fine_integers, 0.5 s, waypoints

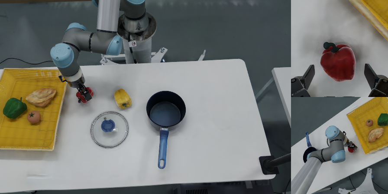R 532 16 51, 1 1 -100, -41 -91 -1, 88. Camera 827 512 1011, -39 -21 -90, -47 88 -1
53178,1630,5092,-30675,6496,-64,8780

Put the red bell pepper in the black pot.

53154,1587,3701,-30721,6509,26,4755
